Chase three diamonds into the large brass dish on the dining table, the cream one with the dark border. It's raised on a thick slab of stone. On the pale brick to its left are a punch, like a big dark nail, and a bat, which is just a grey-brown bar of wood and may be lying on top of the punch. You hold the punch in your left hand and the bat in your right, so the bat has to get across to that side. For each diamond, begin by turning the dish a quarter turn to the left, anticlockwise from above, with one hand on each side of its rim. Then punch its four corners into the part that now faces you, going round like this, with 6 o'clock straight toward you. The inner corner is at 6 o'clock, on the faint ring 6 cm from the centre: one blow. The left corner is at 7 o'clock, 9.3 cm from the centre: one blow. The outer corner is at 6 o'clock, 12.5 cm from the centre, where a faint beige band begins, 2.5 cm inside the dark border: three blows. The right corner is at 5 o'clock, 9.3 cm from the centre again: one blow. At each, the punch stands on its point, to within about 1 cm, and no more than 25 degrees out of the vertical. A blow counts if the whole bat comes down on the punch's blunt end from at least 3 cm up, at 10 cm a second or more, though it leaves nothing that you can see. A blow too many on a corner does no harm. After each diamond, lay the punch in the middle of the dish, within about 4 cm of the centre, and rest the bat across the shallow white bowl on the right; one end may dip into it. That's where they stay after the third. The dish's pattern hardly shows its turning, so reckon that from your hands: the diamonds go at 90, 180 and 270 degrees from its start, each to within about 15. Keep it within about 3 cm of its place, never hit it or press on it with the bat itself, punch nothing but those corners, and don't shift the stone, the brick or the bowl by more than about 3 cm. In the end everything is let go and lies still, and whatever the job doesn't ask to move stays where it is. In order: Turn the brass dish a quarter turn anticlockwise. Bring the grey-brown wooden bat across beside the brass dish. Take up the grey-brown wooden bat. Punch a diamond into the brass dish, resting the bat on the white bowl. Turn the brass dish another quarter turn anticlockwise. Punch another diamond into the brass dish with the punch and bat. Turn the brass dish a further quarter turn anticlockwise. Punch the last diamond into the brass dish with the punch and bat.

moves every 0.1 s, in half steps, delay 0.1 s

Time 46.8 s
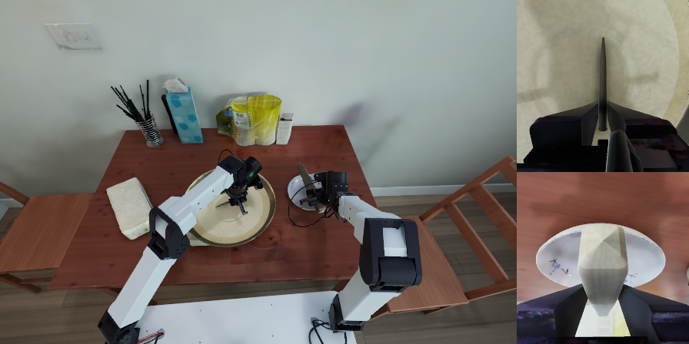C551 R553692377484575564403501475031 L474691369485596524459472587009

R502522498 L494512498
R502520498 L494510498
R502514498498502500519 L494508496498500504516
R500508500498502500519 L494506496496500502516
R500506498498502500515 L496504494496500502512
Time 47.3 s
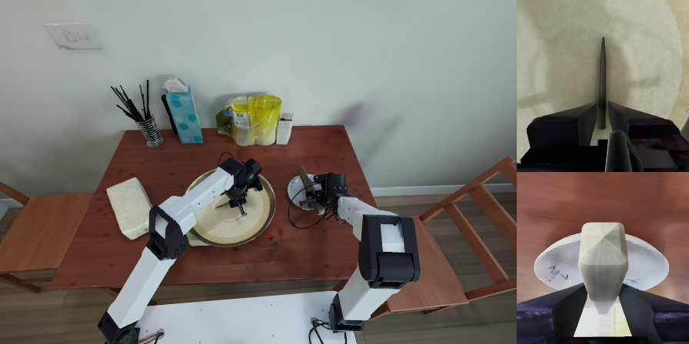C551 R553695378484575565403501475040 L474693370484596524460471587018

R501512492 L494506494
R501514490 L494506494
R501514490 L494506494
R501514490 L494506494
R501512492 L496504496
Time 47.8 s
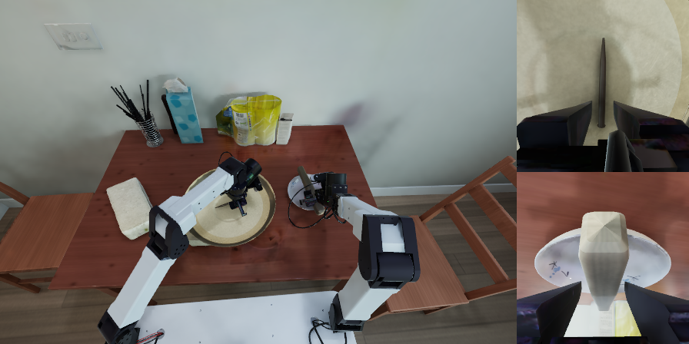C551 R553695378485575565403501476048 L473693369483596523460472587024

R500508494 L498504498
R500504498
hold
hold
hold
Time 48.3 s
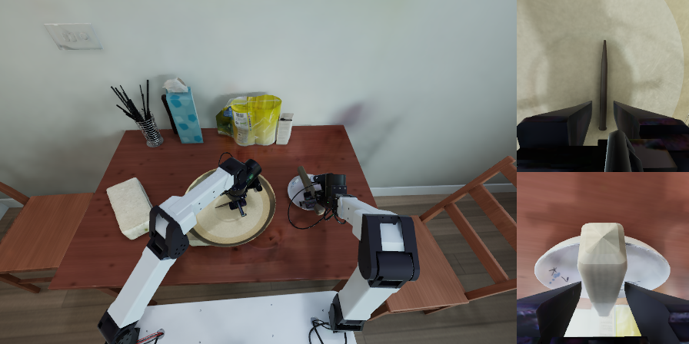C551 R553696377485576564403501476048 L473694369483596523460472588024

hold
R501476492 L500482500
R501454486 L498466500
R493440480502504502500 L486458503499494492500
R484440473500508504500 L475458508497490486500
R468452468497518508488 L467466518499488478513
R458460467497524510488 L465472522500486472513
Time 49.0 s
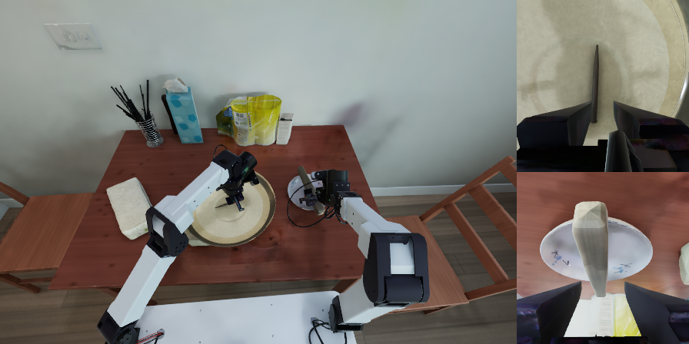C551 R551685373486575565402500479046 L470687370488597520455476586027

R450470465497530512493 L470478528502486468507
R450476463497534514500 L474482528502486468500
R450482463497536516500 L474484528502486470500
R450486461497536514500 L472484528500486468500
R451492459497536514500 L472486528500486468500
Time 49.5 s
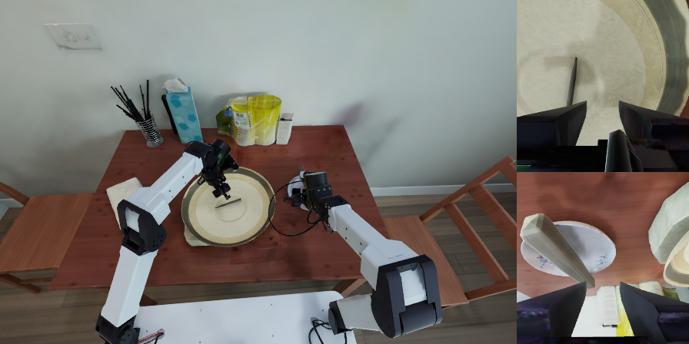C551 R537677364492575566401489500037 L460683376507598519440489579037

R453496459497538514500 L472486526502486468500
R455502459499538514500 L472486526502486468500
R455502457499538514500 L472486528502488468500
R455504459499538514500 L472488528502486468500
R455506457499538514500 L472490526502486468500
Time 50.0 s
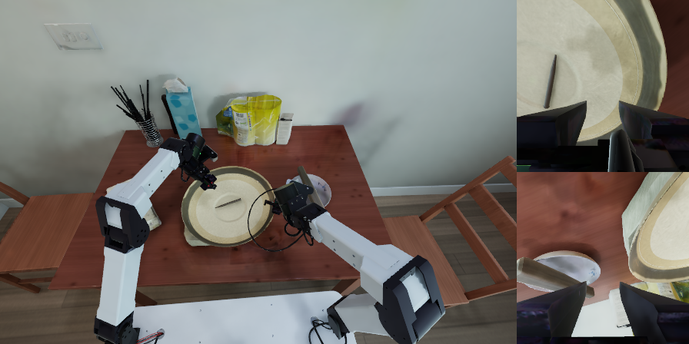C551 R522677354501576565406479526037 L452682381528594519430507571037

R455508457499536512500 L472488528502486468500
R459506459501536512500 L472488528502488470500
R479504477501526508500 L485490519501492480500
R483502481502522506500 L491492513501494482500
R479500479502522504500 L491496513501494482500
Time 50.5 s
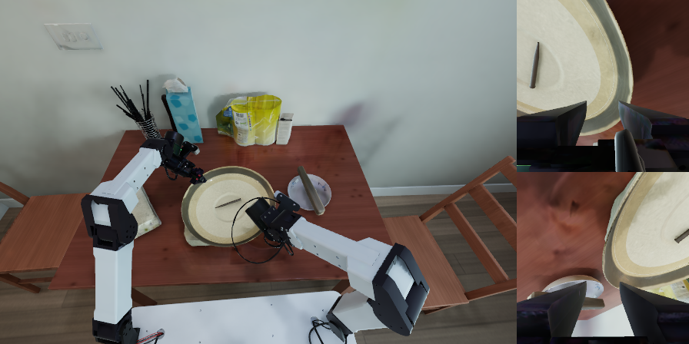C551 R511680345508577563416471546037 L445681386544587523425522562037

R477502476500520504500 L485496517501494482500
R489500483500518502500 L487496515503494486500
R493500488502514502500 L493496512503496488500
R495500490502512500500 L497494508503498490500
R497500490502510500500 L495494508503498492500
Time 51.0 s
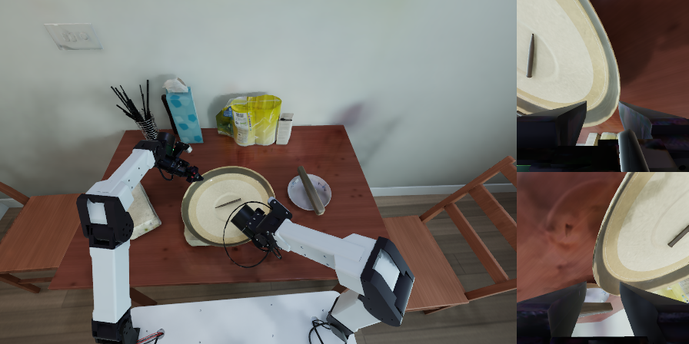C551 R505680341511578561424467556037 L441682389552582525425530558037

R497500492502510500500 L495496508503498492500
R497498492502508500500 L497496508503498492500
R497498492500508498500 L495496508503498492500
R498498494500508498500 L495496508502498494500
R504500496502506498500 L500496506
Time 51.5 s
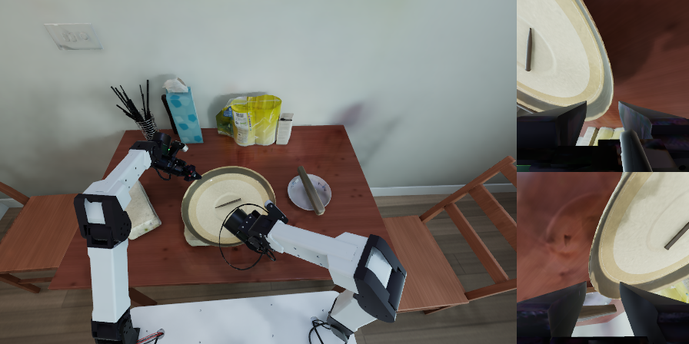C551 R502681338513579560428465560037 L439681390555579526425534556037

R508498499 L504498504
R508498501 L504498502
R508498503 L504498502
R508498503 L504498502
R508498503 L502496502
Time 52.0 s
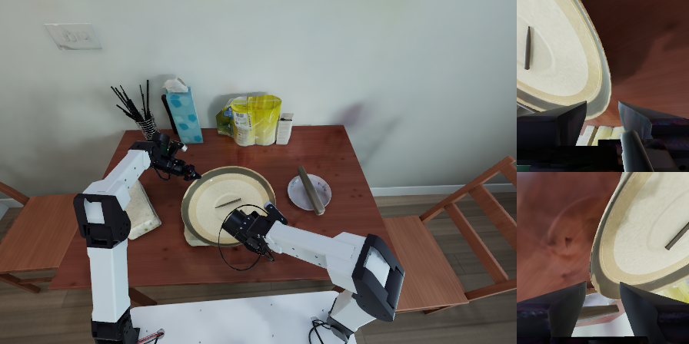C551 R502681338513578561429465561037 L439681390556578527425534556037

R508498501
R504500500
hold
hold
hold
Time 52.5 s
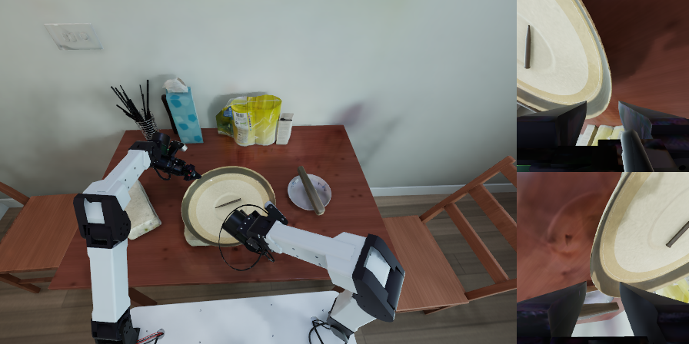C551 R503681338514578561429465561037 L439681390556578527425535556037

R498520502 L504520498
R496542506 L506542496
R491546507 L508544499
R489536509 L506534502
R492518505500498502463 L502516502502498500464
R494506504500498502463 L498506502500498500464
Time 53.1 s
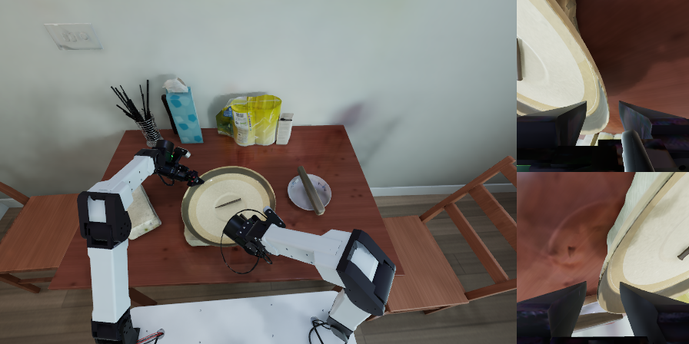C551 R502689339516578561429466562030 L441689389557578527425535557029

R496500502500498502478 L498500502500498500479
R500502498498498498491 L492502505502498504490
R502504498498498498491 L492502505502498504490
R502504498498498498491 L490502505502498504490
R500496498 L492496505
R500488496 L494488504
R508486505498492498491 L488484497502492504490
R513484513500486498491 L485482491504486502490
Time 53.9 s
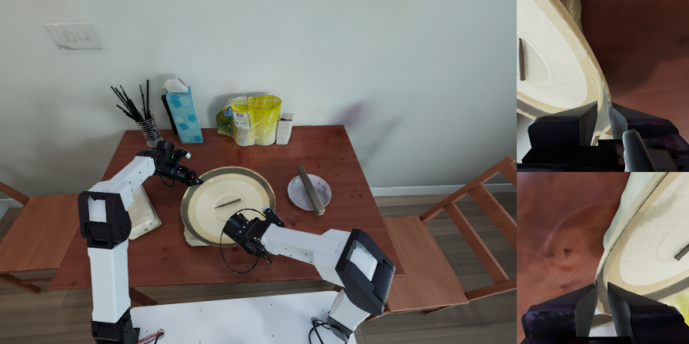C551 R502688339513579560429465561010 L441689388557578525425538555011

R518484525502478496491 L479480487506478502490
R522484535504474496491 L477478484508474503490
R525484546506466496491 L473480478510468503490
R527486554508462497491 L472482474510464501490
R524486562508460495491 L474482470510460501490
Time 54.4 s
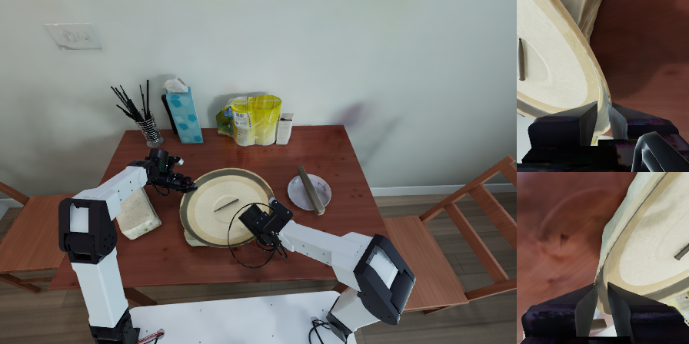C551 R506687344500580560418465546010 L437689380551579534416538538011

R522486566510460495491 L476480470510460503490
R518486565510458495491 L478482467510458503490
R518484567510458495491 L482482465510458503490
R512484569510458495491 L484484465510458503490
R507484571512458495491 L486484465510458503490
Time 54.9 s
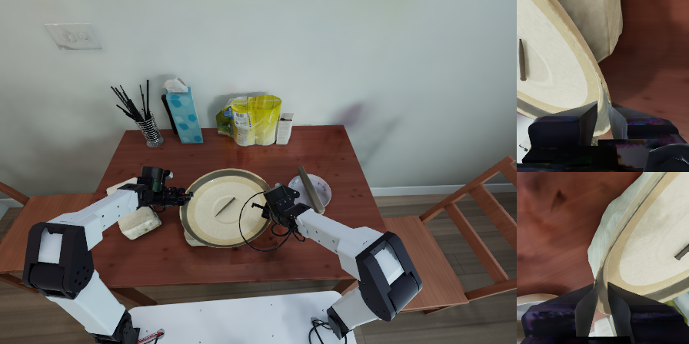C551 R509688357480581556408465517010 L433688367537579548408537509011

R501482570512458495491 L488484465510456505490
R499482570512458497491 L492484463508456505490
R495482570512458497491 L494486462508456505490
R489482569512458497491 L497486460508456505490
R485482569512456497491 L501486460508454505490
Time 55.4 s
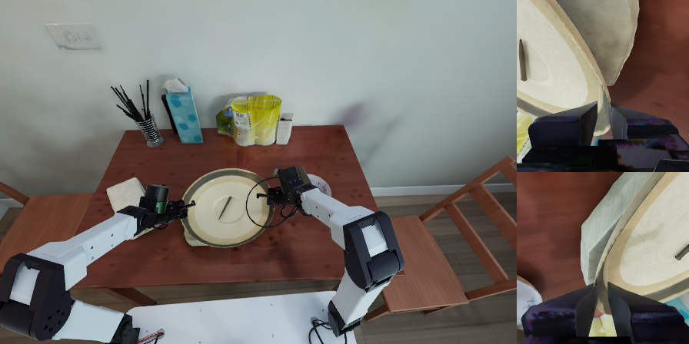C551 R509688371460580544408464483010 L433688354517579559410537476011

R481482569514456497491 L505486460506454504490
R478482565514456499491 L509488458506454504490
R474482562512456499491 L509490456504454504490
R468482560512456499491 L513492459504454504490
R464482556512456501491 L515492459504454504490
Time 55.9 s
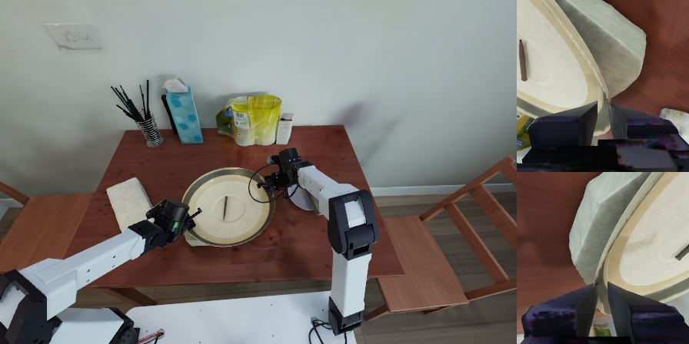C551 R505688383449580531417464457010 L438688344498579561421536450011

R475482538512472501491 L504490476504468504490
R474482532512474501491 L503490478504472504490
R471480538514472503491 L505490480504470506490
R472484536512474503491 L503490482504472506490
R474488528512478503491 L501494486504478506490
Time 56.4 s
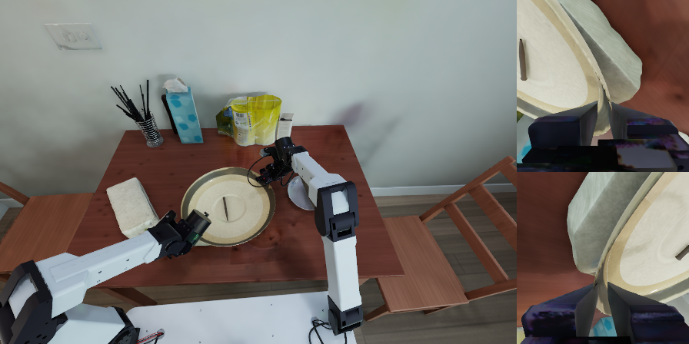C551 R499688390443580518430464438010 L444688337483580558436536432011

R476490525512482503491 L497496488506482506490
R478492523512484503491 L495498490504484506490
R479494521512486503491 L493498491503486508490
R481500519510488503491 L493502491501488508490
R481502517510488503491 L491504491501490508490
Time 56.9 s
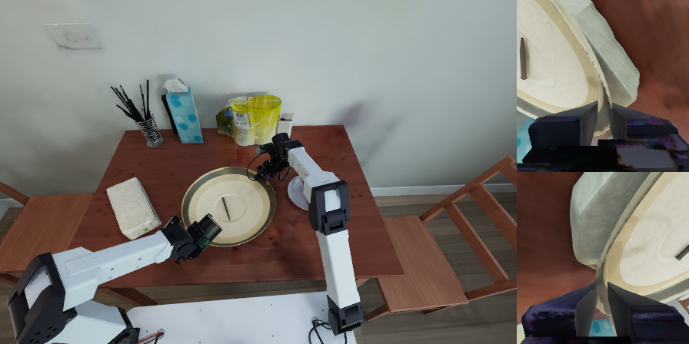C551 R497688393441579514436464431010 L446689335478578558444538427011

R481506515508488503491 L491506489499490508491
R485506511508492501491 L489504491497494508491
R489504507506494500527 L487504491497496508528
R489504507506496500527 L484502493497498508528
R490502505504498502520 L486500493497498508520
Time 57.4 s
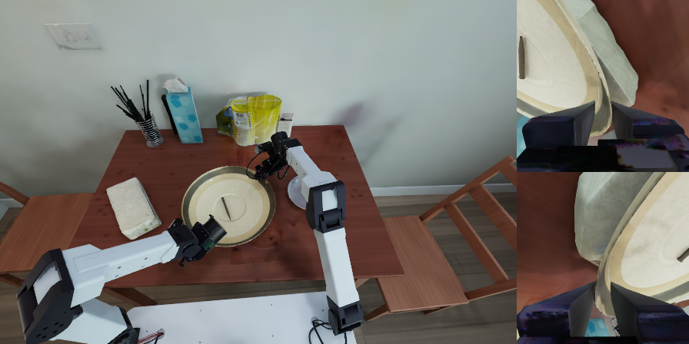C551 R496690395441580513439467428032 L447689334475578557446538425034

R490498505 L490500495
R492498505 L490500495
R492498501 L494500498
R494498500
R494498500
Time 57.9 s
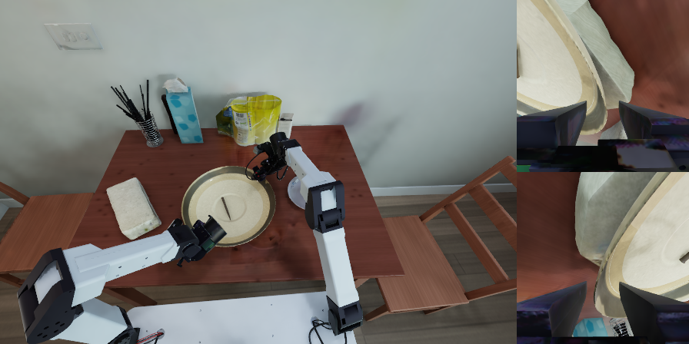C551 R495690395440579514440467427036 L445689334472578557446536424037

hold
hold
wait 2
R504478504 L498484496
R509456509 L495470492
R526448500500502498500 L495456492498502498500
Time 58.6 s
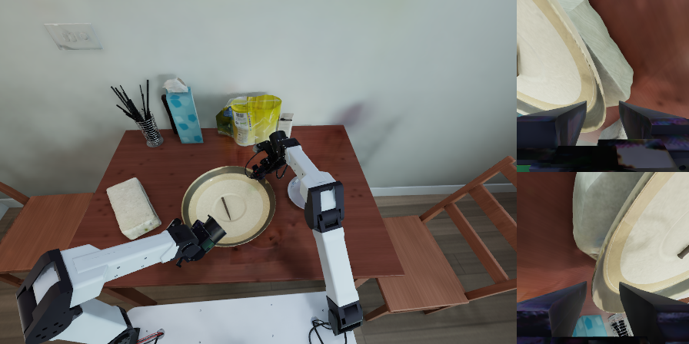C551 R494686396439578515440467427036 L445688333472578557446536424037

R541454489500506496500 L495452492496504498500
R556470478504514494518 L505464508488512497509
R564484470509518493518 L515482521480520495509
R566492474513520491510 L524496530476526492505
R568494476515522491500 L528502532476528492500
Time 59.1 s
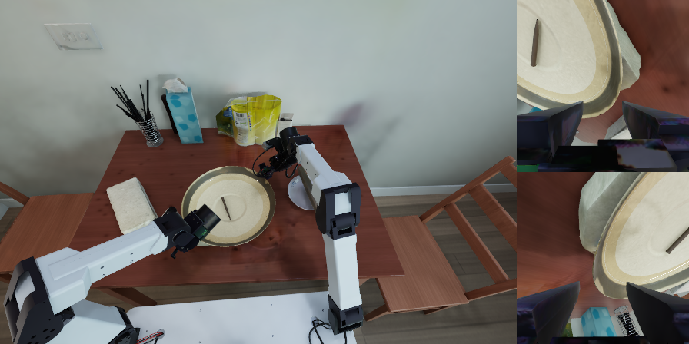C551 R504679391443579520434470431053 L445679336478582553443533425045

R566494474515522491500 L530506532476528492500
R568494474513522491500 L530506534476528492500
R568496474513522491500 L530506534476528492500
R568498472513522491500 L530506532476528492500
R568498472513522491500 L528508532477528490500
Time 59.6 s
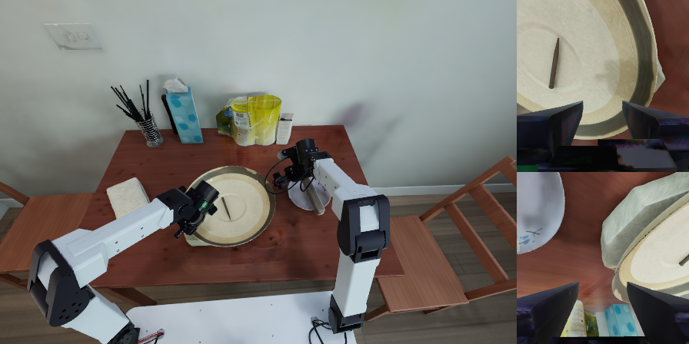C551 R521679381453580537421480442054 L452679346493592539430523433045

R568498472512522493500 L528510532477528490500
R568502472512522493500 L528512532479528491500
R566504472513520491500 L530512530479528491500
R566506472513520491500 L530514532479526491500
R568508472513522491500 L528514532477526490500
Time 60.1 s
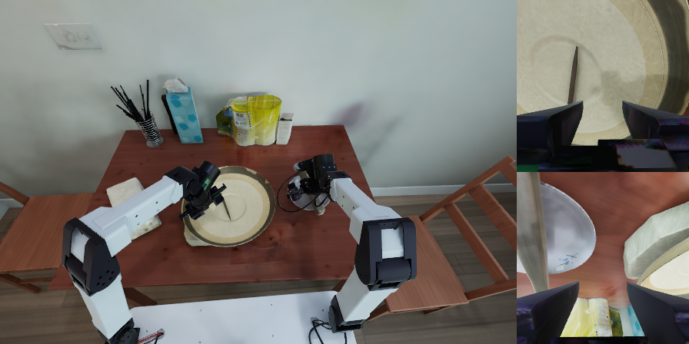C551 R535681373463579549412489453054 L458681355505597524419518444045

R568512472513522491500 L528518530477526490500
R564514474513520491500 L526518528477526490500
R543506485509514493500 L519514513484518493500
R537504488508512495500 L515514509486516493500
R537508486508512495500 L519512515486516493500
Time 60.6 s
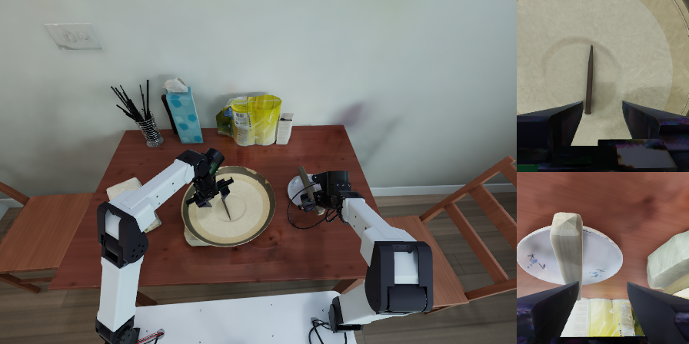C551 R546684367473577558407495463054 L462684362512599510413515453045

R539510485508512495500 L517514517486516493500
R531504490506510494500 L511512509488512495500
R526502494506508494500 L512510505490510495500
R524502494506508494500 L512510505492508495500
R522502493504506494500 L510510503492506495500
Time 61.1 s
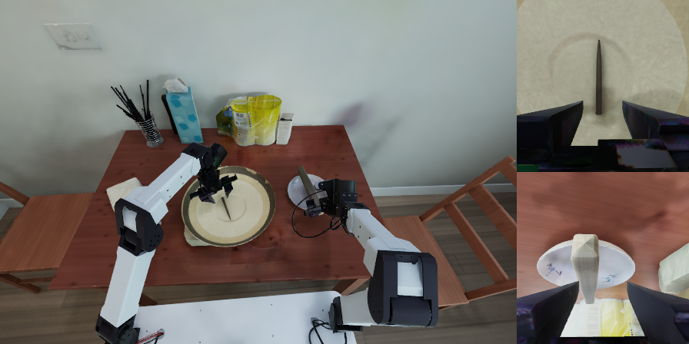C551 R552687363478576562405498469054 L464686366514599502409514460045

R522500495504506496500 L508508505492506495500
R520502495504506496500 L508508505492506495500
R518502495504506494500 L508510503492506495500
R518500495504506494500 L510508501494506496500
R516498499504504496500 L508506499496504496500
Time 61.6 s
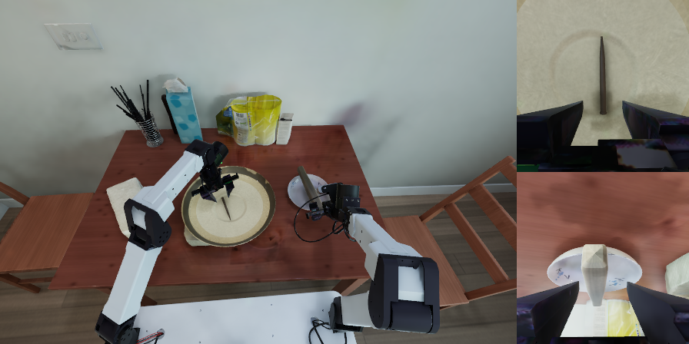C551 R555689362481575564404499473054 L465687367515599498408513463045

R510496501 L506506498
R506496500 L506506498
R506496500 L506506498
R506496500 L506506500
R506496500 L504504502
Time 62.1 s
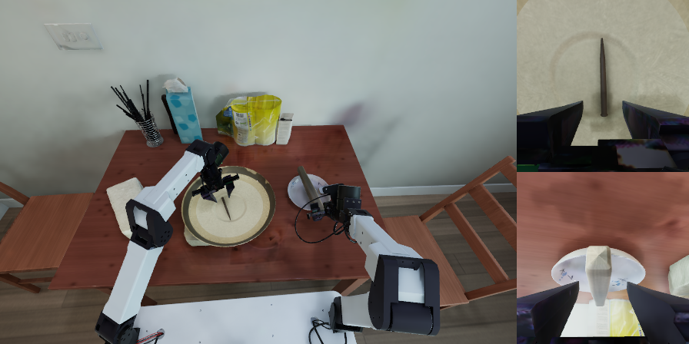C551 R556689362482574564403500474054 L465687367516599496408513464045

R504498500
hold
hold
hold
hold
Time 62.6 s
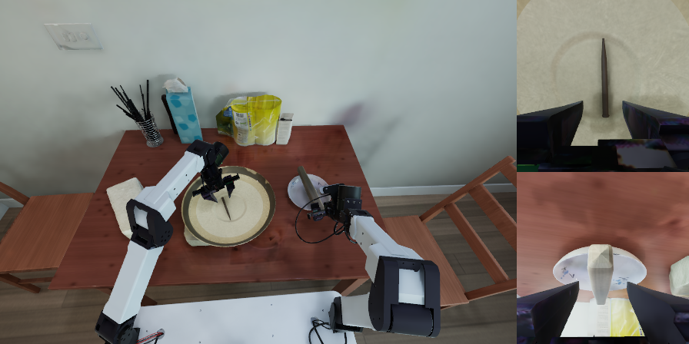C551 R556688362483574565403501474054 L466688367517599496408514464045

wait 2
R495500520 L502508500
R489498541 L502518500
R484500557 L502524498
R482502563 L504520500
R485520553 L504514502
R487534541 L504512500
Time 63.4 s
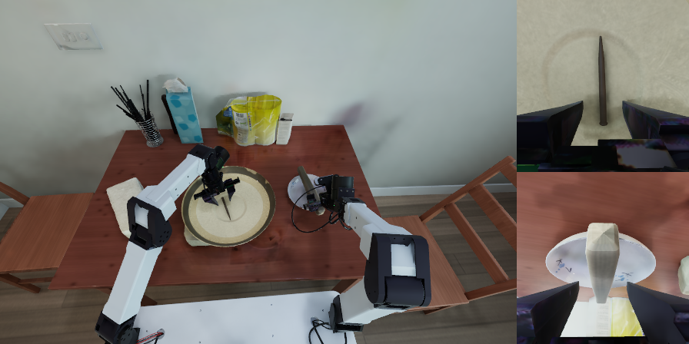C551 R554690372483574565404502473054 L466693367516599495408514464045

R492534528 L504508498
R493524522 L504508498
R495510514502502502460 L502508498500500500460
R495502508502502502460 L502506498500500500460
R496498504500500500460 L504506498500500500470
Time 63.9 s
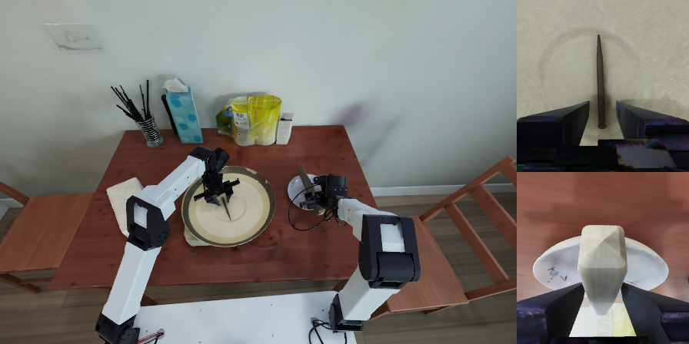C551 R553696377484574565403501474036 L466695367517599496408514464020

R496500504500500500469 L504504498500500500490
R496500502500500502469 L502504498498500500492
R496500502500500502469 L502504498498500500492
R496500502 L502502498500500500492
R496478502 L502480496502502500492
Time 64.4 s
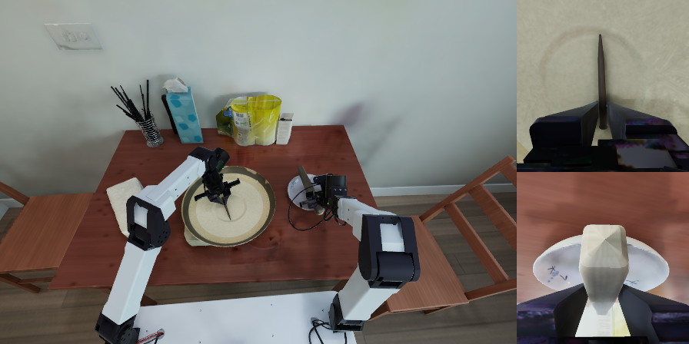C551 R553696378484574565403501474031 L466695367517598496408515464009

R498456500 L502458496
R496436498 L501442492516508499492
R492426499504498500490 L499442486528512498492
R482430493502496500490 L505446492538516496492
R477434488502494500490 L506454498542518495492
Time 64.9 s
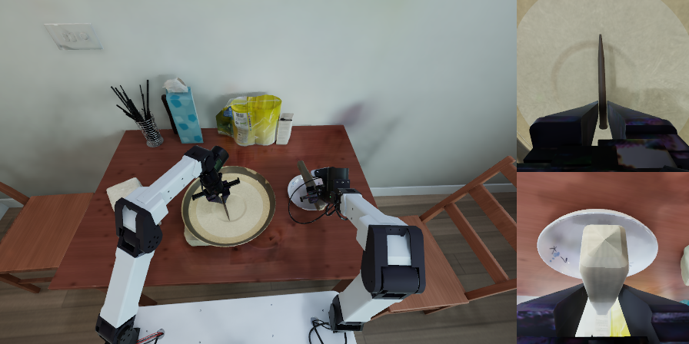C551 R551683377483575564404501473031 L467685364519598508406520473009

R471436486502492500490 L504462500542518497492
R471436486502492500490 L506460502542518497492
R469436484502492502490 L508456503544518495492
R467438484502492502490 L506458500544516495492
R463442482502492502490 L506458502544516495492
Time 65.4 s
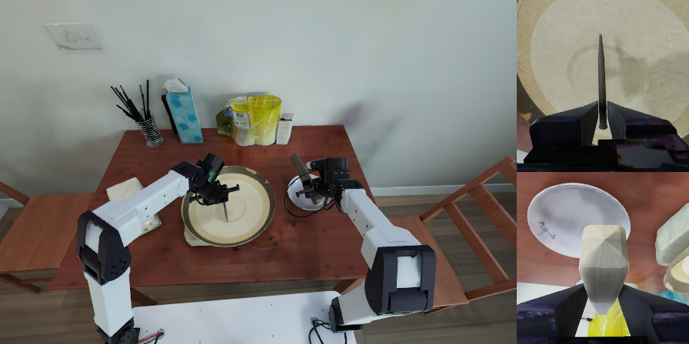C551 R544671373478575563406501467031 L468680361523592531404527491009

R459446479502490500490 L508458503544516495492
R455450477502490500490 L508460501542518495492
R452454475502488500490 L508460501544518495492
R450458475502488502490 L508462501544518495492
R448462475504488502490 L508462501544516495492
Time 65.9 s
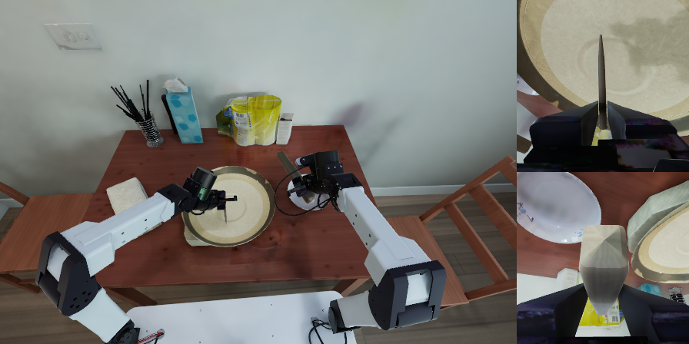C551 R533661367472575560409500458031 L469675358532579553405529514009

R446466474504486502490 L508462501544516495492
R446470472504486502490 L510462501544516495492
R444474472504486502490 L510464501547518493492
R442476472504486502490 L508466499547518493492
R444478474504488502490 L510464499547518493492
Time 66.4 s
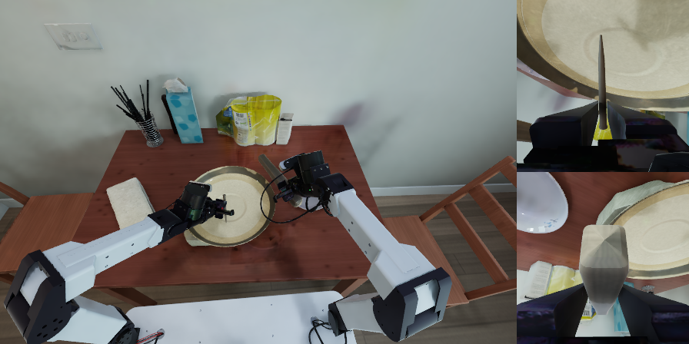C551 R519656360464574556416500447031 L470672355542559568409524535009

R444478474504488502490 L512464497547518493492
R444478474504488502490 L512466495545518493492
R442478474504486502490 L512466493545518493492
R442480474504486502490 L512466493547518491492
R442480474504486502490 L513466491547520491492
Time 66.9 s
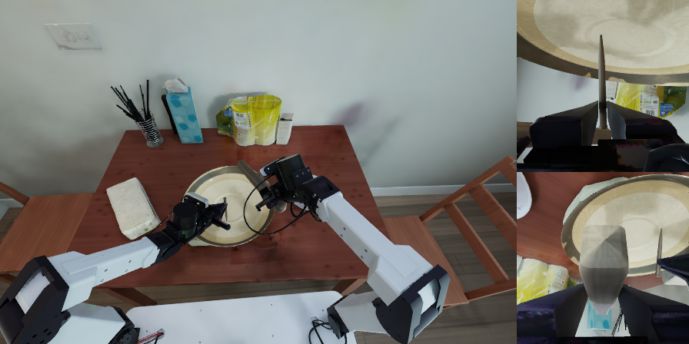C551 R505653352457574551423499436031 L471671353553536577416513552009

R442480474504488504490 L511468493543518493492
R443480476504488504490 L508468495539516492492
R467482488504492502490 L506470498528510494492
R471484490504494502490 L504472500516504495492
R469484488504494502490 L502476502508502497492
